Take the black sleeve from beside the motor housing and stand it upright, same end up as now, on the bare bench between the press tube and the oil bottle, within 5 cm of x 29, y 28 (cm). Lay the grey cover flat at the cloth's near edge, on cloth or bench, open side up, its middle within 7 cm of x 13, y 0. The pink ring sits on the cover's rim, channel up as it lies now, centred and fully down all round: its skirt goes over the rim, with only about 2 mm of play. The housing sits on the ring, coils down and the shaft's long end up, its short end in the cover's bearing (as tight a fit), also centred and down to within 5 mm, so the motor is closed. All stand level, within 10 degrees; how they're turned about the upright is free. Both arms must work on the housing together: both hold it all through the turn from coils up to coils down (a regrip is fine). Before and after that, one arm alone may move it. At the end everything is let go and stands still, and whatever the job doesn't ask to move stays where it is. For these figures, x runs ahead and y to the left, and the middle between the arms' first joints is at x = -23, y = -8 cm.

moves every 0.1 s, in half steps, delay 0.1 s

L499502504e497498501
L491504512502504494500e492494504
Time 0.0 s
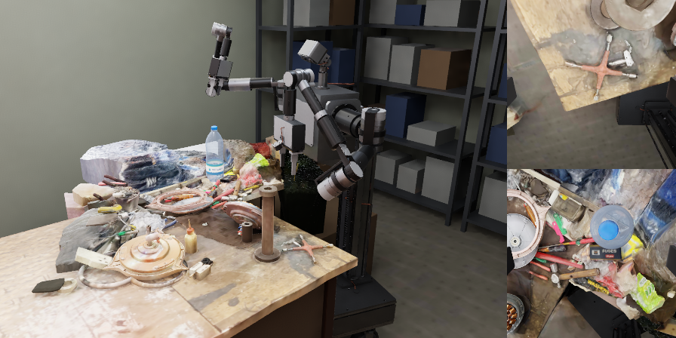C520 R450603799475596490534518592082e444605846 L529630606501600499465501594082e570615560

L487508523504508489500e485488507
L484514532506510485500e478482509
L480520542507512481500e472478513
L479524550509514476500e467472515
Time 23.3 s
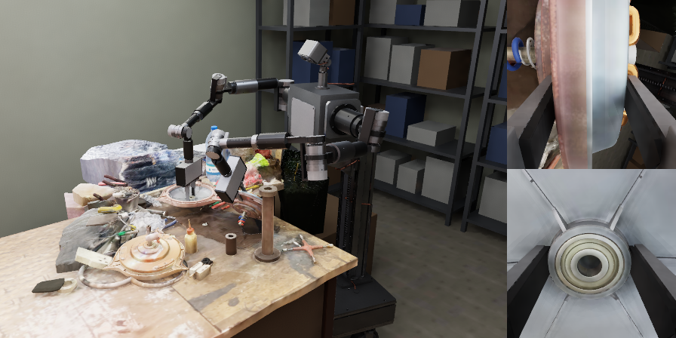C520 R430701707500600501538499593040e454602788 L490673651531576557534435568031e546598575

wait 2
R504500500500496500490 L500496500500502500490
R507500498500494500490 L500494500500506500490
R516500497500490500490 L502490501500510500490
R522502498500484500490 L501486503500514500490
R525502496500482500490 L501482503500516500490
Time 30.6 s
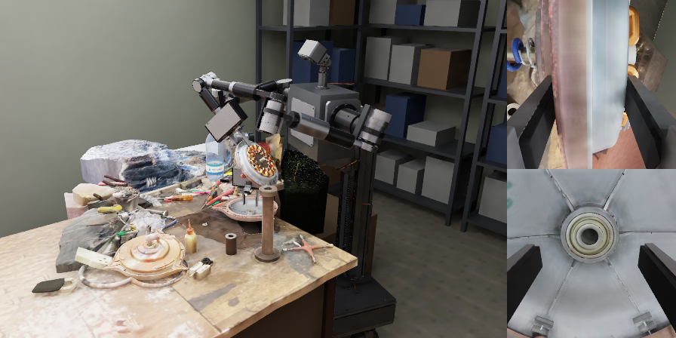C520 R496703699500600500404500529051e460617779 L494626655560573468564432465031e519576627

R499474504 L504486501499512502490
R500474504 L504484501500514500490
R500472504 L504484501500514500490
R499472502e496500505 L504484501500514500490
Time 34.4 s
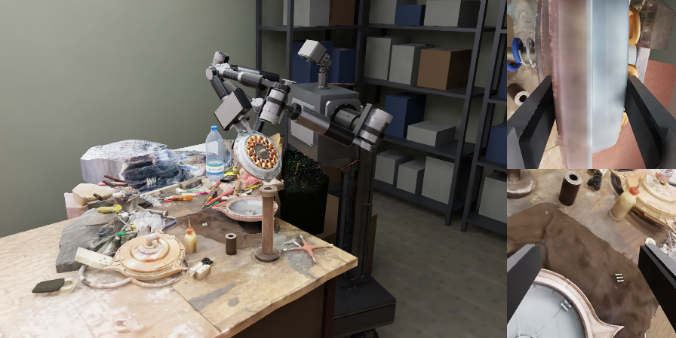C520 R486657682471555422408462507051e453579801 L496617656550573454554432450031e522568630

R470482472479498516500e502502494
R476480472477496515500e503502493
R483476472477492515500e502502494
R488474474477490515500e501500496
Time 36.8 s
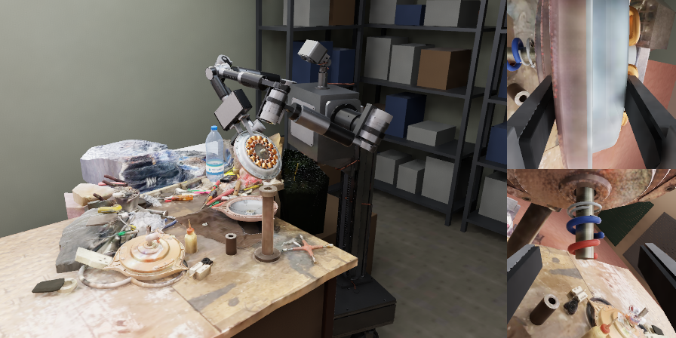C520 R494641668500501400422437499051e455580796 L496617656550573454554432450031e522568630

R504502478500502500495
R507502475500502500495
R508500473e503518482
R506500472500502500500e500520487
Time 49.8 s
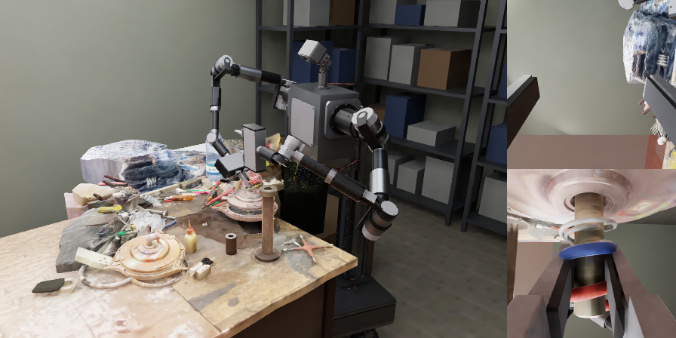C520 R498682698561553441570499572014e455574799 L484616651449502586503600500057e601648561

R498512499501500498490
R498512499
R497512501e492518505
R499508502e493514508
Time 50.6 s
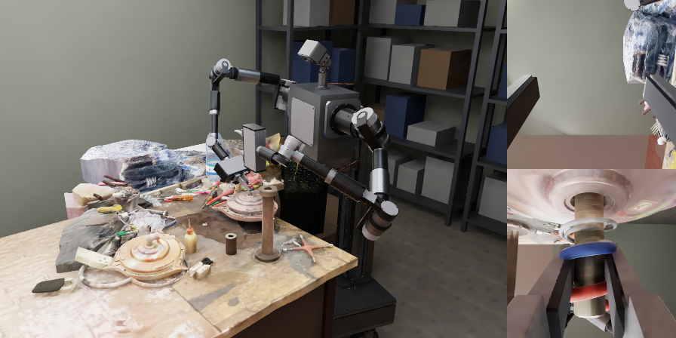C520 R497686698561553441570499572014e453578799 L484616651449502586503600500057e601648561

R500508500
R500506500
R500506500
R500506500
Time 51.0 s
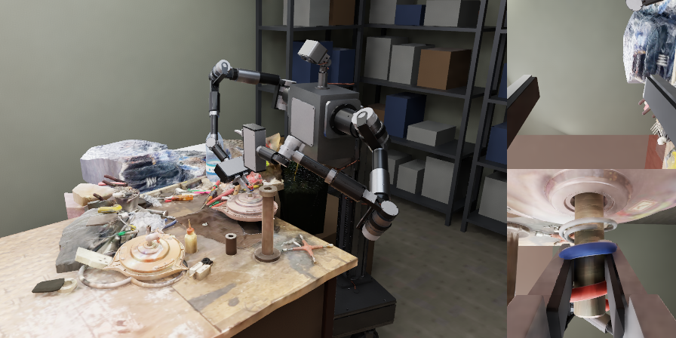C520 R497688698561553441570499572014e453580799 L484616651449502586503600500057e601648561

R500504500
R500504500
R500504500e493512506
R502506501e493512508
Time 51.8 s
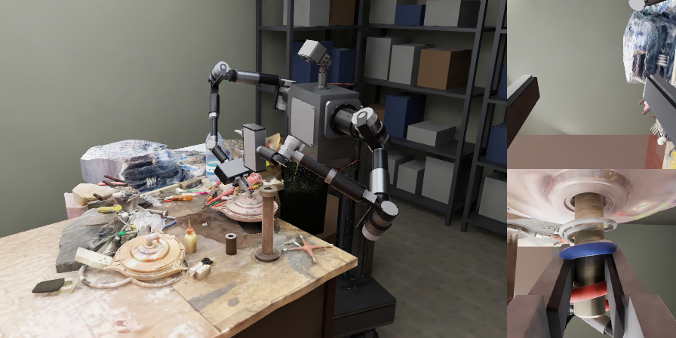C520 R497689698562552441569500572014e452582800 L484616651449502586503600500057e601648561

R500506500
R500506500
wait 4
R499502502500500500533
R499502502500500500533
R500502500500502500516
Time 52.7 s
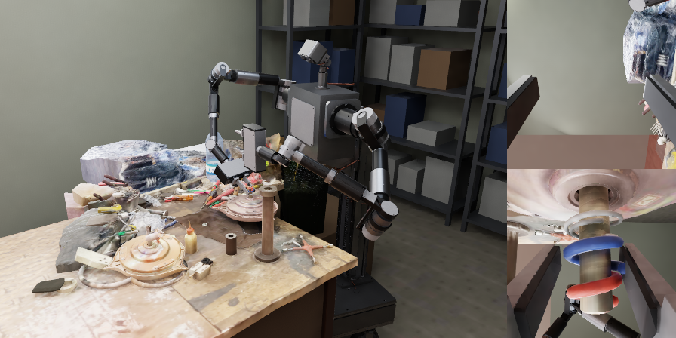C520 R497688697562551441569500572047e452583800 L484616651449502586503600500057e601648561

hold
hold
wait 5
R469466527e502466522
R419400574e511406568
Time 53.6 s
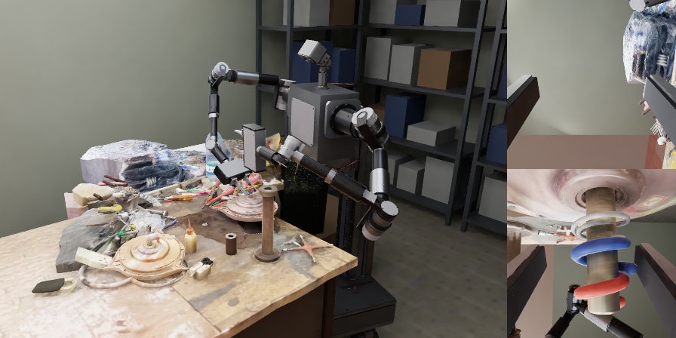C520 R496686699563551441569499572047e452579803 L484616651449502586503600500057e601648561

R412386582e518398579
R454442538e511450540
R489488507
hold
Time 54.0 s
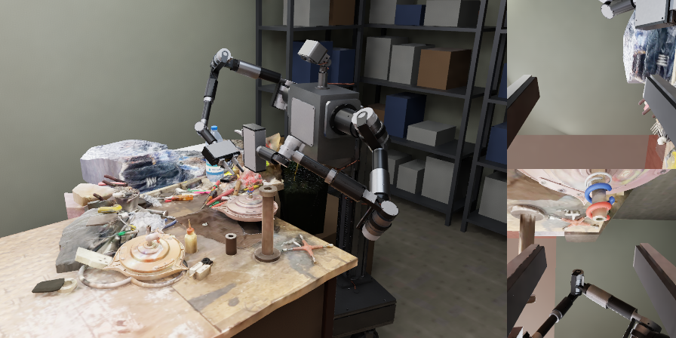C520 R483671709561551439571500571047e454567813 L484616651449502586503600500057e601648561

hold
hold
hold
hold
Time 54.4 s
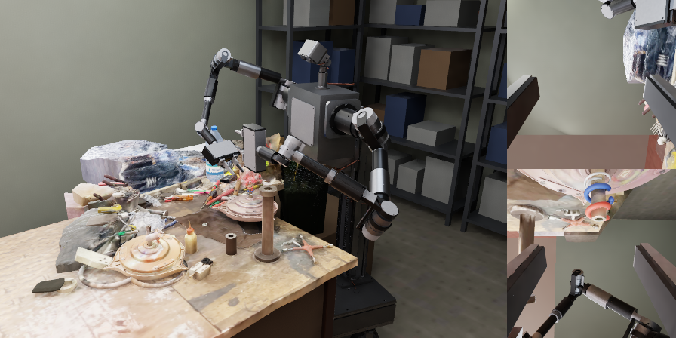C520 R483671709561551439571500571047e454567813 L484616651449502586503600500057e601648561

hold
hold
hold
hold
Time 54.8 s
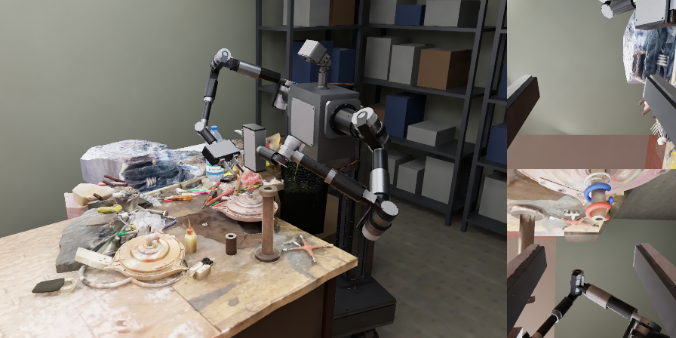C520 R483671709561551439571500571047e454567813 L484616651449502586503600500057e601648561

hold
hold
hold
hold
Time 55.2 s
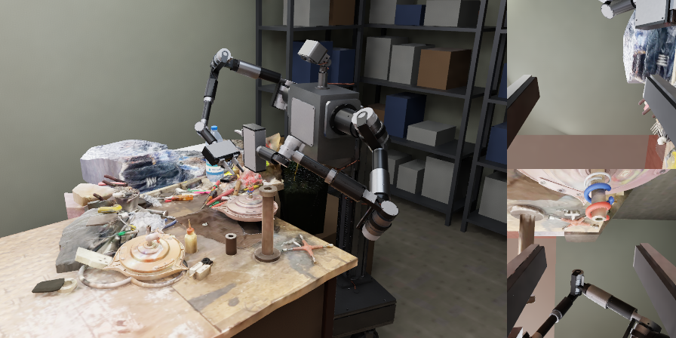C520 R483671709561551439571500571047e454567813 L484616651449502586503600500057e601648561

done
